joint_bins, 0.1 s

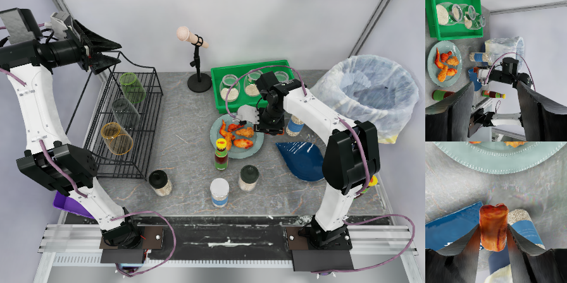R joints 23 108 89 -61 -2 -64, 360 -181 116, 15 10 -98, 99 -5 15, 29. L joints 21 107 128 -60 61 -39, 422 301 419, 67 -68 -30, 1 -39 92, 48. Camera -115 15 860, 50 3 -87, 1 -100 -3

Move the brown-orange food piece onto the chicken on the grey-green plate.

132 139 144 121 127 132 0 128 128 128 128 128 128 140
